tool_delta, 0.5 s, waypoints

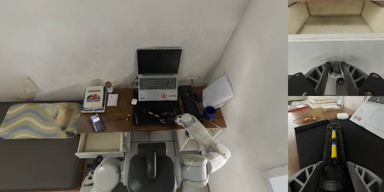R 146 1216 602, -76 53 38, 46 1 89, 47. L -359 1327 302, -1 58 81, 100 0 2, 21. Camera 1239, 0 83 56, 100 0 0

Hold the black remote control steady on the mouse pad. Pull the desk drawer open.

R495504498542499473478 L484499479500497500521
